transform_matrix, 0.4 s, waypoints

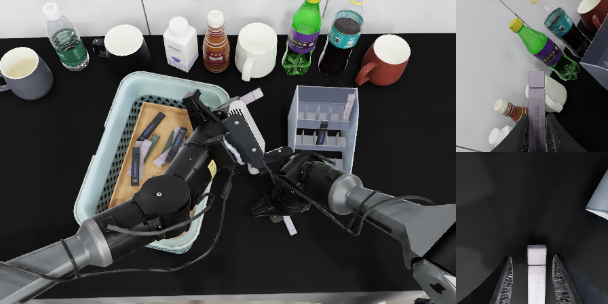R 241 -128 16, 7 1 -100, 32 -95 1, 29. L 333 -34 261, 82 -45 -36, -56 -46 -69, 13. Camera -5 4 856, 40 -3 -91, -6 -100 1
right matrix: 0.945 0.319 0.067 0.241 0.319 -0.948 0.011 -0.128 0.067 0.011 -0.998 0.016; gripper: 0.029
left matrix: -0.138 -0.557 0.819 0.333 -0.765 -0.465 -0.445 -0.034 0.629 -0.688 -0.362 0.261; gripper: 0.013

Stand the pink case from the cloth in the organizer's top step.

right matrix: 0.948 0.310 0.072 0.242 0.310 -0.951 0.019 -0.130 0.074 0.005 -0.997 0.015; gripper: 0.028
left matrix: -0.138 -0.557 0.819 0.333 -0.766 -0.464 -0.445 -0.034 0.628 -0.689 -0.362 0.261; gripper: 0.007
